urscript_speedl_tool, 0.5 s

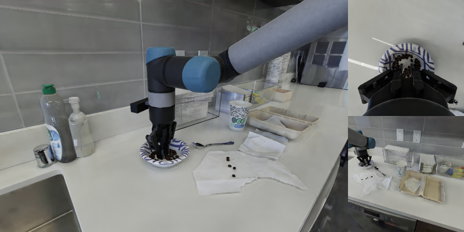R -31 299 464, 1 100 -1, 50 0 87, 25. Camera 322, 0 36 93, 100 -1 0

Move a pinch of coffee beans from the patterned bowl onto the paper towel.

speedl(in_tool([-0.012, 0.000, 0.003, 0.00, 0.00, 0.00]), a=5)
rq_move(180)
